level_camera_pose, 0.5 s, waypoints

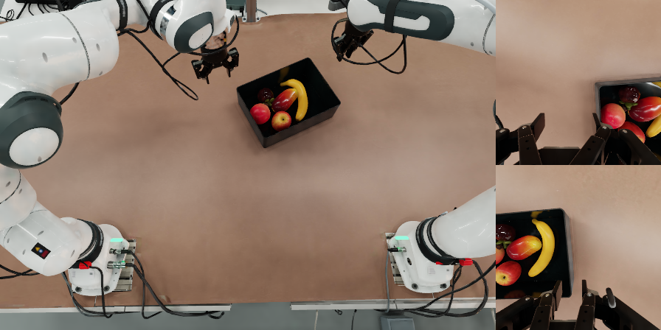R 309 797 676, -4 100 -3, 92 5 40, 32. L -107 802 597, -2 100 2, 93 1 36, 70. Camera 1034, -1 94 34, 100 1 0
R577699419496600497592505540032 L473700399498600502593501536070

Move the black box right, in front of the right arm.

R569723421494600497590506544031 L451697385501600500594499534070
